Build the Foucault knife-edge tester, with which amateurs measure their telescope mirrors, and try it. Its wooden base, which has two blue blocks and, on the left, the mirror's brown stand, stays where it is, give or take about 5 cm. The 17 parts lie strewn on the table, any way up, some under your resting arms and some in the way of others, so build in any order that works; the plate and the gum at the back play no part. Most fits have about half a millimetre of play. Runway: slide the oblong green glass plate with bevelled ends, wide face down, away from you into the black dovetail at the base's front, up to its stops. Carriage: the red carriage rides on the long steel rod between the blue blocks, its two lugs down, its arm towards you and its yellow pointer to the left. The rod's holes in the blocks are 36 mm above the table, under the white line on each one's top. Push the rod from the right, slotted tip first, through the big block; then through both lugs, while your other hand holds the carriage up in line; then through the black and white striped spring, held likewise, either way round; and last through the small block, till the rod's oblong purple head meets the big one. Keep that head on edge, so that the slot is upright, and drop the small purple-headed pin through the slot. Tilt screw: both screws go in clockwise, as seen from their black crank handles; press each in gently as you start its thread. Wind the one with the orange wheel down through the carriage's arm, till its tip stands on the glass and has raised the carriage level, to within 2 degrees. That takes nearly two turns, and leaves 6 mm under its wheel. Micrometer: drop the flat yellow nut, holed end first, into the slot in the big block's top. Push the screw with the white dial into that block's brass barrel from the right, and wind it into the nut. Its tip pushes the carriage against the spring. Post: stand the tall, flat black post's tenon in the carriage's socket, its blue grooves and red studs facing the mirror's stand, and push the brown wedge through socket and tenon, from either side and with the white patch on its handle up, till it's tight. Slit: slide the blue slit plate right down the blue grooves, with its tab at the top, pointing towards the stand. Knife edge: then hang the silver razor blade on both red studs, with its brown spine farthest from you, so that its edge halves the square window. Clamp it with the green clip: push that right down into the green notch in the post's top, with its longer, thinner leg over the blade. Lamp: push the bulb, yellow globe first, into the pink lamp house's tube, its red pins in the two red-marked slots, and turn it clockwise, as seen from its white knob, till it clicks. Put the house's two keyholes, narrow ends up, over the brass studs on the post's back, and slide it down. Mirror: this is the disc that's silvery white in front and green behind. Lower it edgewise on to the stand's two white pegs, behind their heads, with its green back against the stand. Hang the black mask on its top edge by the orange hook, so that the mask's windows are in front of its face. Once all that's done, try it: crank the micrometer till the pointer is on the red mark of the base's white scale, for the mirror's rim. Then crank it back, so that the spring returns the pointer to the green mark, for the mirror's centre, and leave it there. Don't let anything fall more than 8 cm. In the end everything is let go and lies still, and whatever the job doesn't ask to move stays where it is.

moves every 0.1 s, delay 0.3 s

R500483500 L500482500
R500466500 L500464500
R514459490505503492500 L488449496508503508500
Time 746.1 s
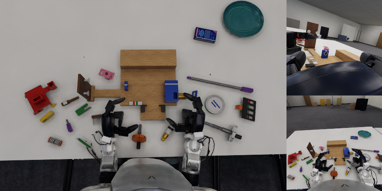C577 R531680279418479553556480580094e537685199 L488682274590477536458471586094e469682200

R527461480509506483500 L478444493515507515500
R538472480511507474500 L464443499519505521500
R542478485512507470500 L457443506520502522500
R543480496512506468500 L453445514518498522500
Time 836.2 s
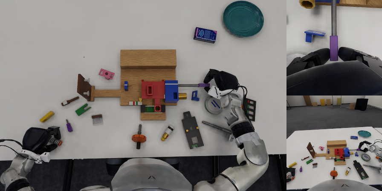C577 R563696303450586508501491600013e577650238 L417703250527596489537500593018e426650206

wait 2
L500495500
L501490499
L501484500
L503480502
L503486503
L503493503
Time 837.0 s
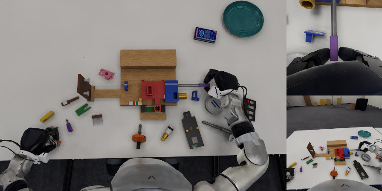C577 R563696303450586508501491600013e577650238 L416701250526596489536501593018e425648205

L502499502
hold
hold
hold
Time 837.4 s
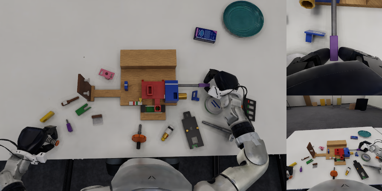C577 R563696303450586508501491600013e577650238 L417697250526596490536500593018e425645203

L501500502e500501500
L505499508500502500490e500502502
L510496518501503501490e500504504
L517491527501504501490e500506505
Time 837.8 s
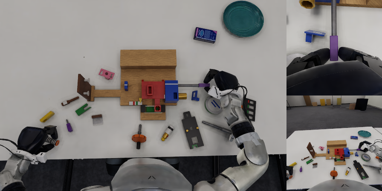C577 R563696303450586508501491600013e577650238 L417696251526596489536500593018e425645203

L522486533501505502490e500508506
L527479537502505502490e500509508
L530473536502505502490e501509509
L534467533502505502490e501509511
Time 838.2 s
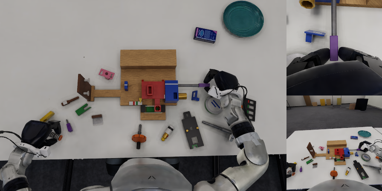C577 R563696303450586508501491600013e577650238 L421695257525596488540501592018e425646205

L536463527501505502490e501508512
L536462520501506501490e501507512
L534463512500505501490e501507512
L531465506500505501490e501506511
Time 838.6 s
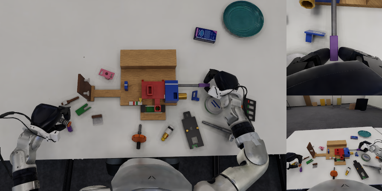C577 R563696303450586508501491600013e577650238 L432686269522597488546501589018e425649208

L527470502500504501490e501505510
L521477499501504501490e501504508
L513485499e501503505
L506492500e501502503
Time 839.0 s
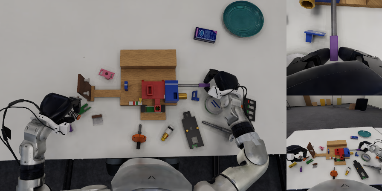C577 R563696303450586508501491600013e577650238 L443674272520597485552502586018e426652212

L502495501
L502497502
L501497502
L501498502
